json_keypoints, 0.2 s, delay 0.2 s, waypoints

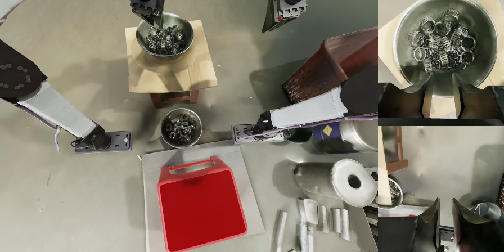R 305 -287 408, 43 9 -90, 21 -98 0, 18. L 345 67 398, 48 -27 -84, -43 -90 5, 30. Camera -94 7 740, 25 -6 -97, -7 -100 4
{"right": {"points": [252.5, -298.5, 516.0, 300.5, -268.7, 408.4, 308.5, -306.0, 408.4]}, "left": {"points": [287.8, 99.4, 498.4, 334.2, 44.8, 398.9, 355.5, 90.0, 396.6]}}

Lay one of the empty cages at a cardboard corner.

{"right": {"points": [253.3, -298.8, 515.8, 300.8, -268.6, 408.2, 308.8, -305.7, 408.0]}, "left": {"points": [291.4, 77.0, 480.1, 346.3, 36.9, 378.1, 353.9, 86.6, 375.1]}}
